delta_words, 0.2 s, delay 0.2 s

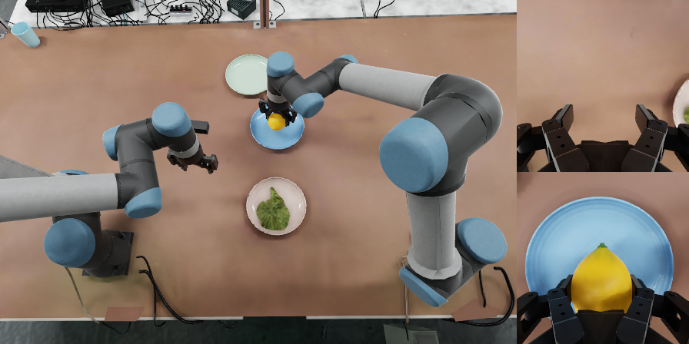R 40 963 595, 0 100 -1, 93 -1 -37, 59. L -214 867 367, 0 100 0, 99 0 -14, 71. Camera 1024, -3 93 38, 100 3 0

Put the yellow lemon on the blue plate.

R left 5 up 2 tipaway 1 close 40 L tipaway 0 open 1
